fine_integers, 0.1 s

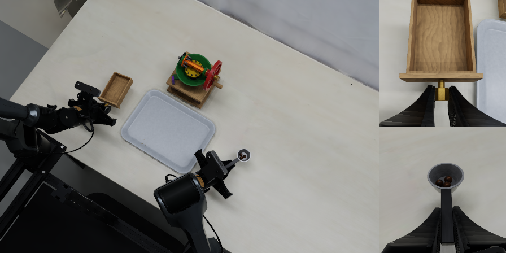R 272 -223 55, 79 -35 -51, -41 -91 -1, 11. L 215 202 71, 59 -7 -80, 8 -99 15, 14. Camera -31 -272 1307, 26 17 -95, 54 -84 0
27190,-22260,5542,25079,-5378,14389,1053,21529,20203,7079,28722,1890,9393,1378

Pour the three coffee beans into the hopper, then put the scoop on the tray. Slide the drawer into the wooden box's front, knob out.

27187,-22265,5530,25053,-5398,14407,25,22095,17305,8106,27097,2315,8326,0
